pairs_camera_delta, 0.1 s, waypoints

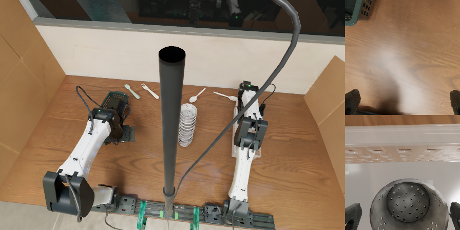R 412 25 1061, 32 58 75, -23 82 -53, 91. L -230 111 830, -5 42 90, 99 -10 10, 92. Camera 930, 2 -56 -83

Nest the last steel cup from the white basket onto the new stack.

R: position x=-3 y=-1 z=-1 rotation rx=+0.9 ry=-0.5 rz=+0.4 grip=-4 | L: position x=+1 y=-1 z=+0 rotation rx=+0.0 ry=+0.3 rz=+0.2 grip=+1
